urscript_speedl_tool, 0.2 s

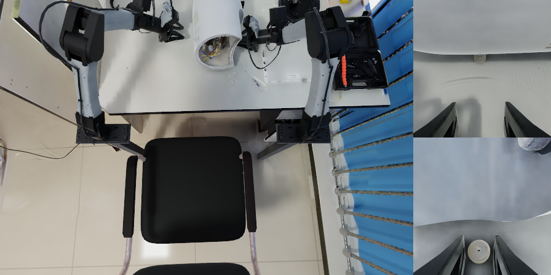R 135 867 629, -90 41 15, 17 2 98, 31. L -111 832 642, 86 50 8, 9 1 -100, 44. Camera 879, 0 98 22, 100 0 0

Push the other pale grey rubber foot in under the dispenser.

speedl(in_tool([-0.045, -0.004, -0.054, 0.03, 0.01, -0.01]), a=5) # right
rq_move(173) # right
speedl(in_tool([0.000, 0.000, 0.000, 0.00, 0.00, 0.00]), a=5) # left
rq_move(139) # left
